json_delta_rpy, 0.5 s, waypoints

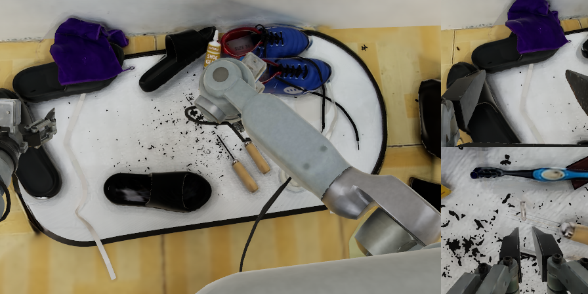R 447 -27 42, 7 -6 -100, -71 -70 0, 14. L 468 355 219, 70 -12 -71, -17 -98 0, 77. Camera 104 45 1203, 24 -3 -97, -12 -99 0

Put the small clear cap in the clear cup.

{"right": {"position": {"x": 11.3, "y": -13.3, "z": -19.3}, "rotation": {"roll": -0.2, "pitch": -0.2, "yaw": 0.1}, "grip": 0.13}, "left": {"position": {"x": -0.4, "y": -0.4, "z": 0.4}, "rotation": {"roll": 0.1, "pitch": 0.0, "yaw": 0.0}, "grip": 0.77}}
